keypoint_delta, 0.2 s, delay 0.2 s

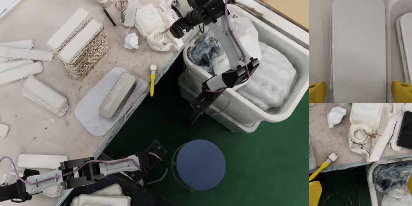R 118 940 609, -33 88 34, 69 -2 72, 94. L -579 1213 -43, -42 90 9, 19 -1 98, 72. Camera 1260, 0 96 27, 100 0 0

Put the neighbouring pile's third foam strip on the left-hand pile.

R500500500 L513457516480491503482489494
